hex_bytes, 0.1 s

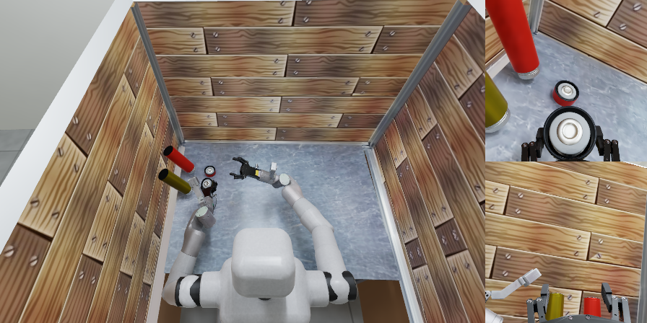R -59 991 633, -88 -47 5, 16 -18 97, 69. L -207 1178 635, -11 46 88, 90 -34 29, 66. Camera 1302, -2 83 56, 100 2 0

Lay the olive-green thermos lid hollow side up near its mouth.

80080080080080080000073078A8A394F7C6896682
